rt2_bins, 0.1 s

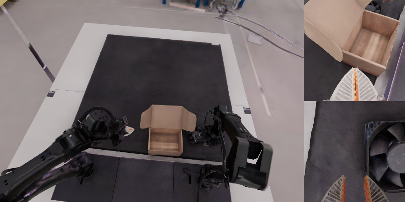R 189 -296 65, -8 11 -99, 96 28 -5, 21. L 159 78 214, 37 -75 -55, -90 -44 0, 0. Camera -99 -18 885, 53 2 -85, 8 -100 3

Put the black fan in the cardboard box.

0 128 130 123 128 128 131 197 128 128 128 128 128 128 255
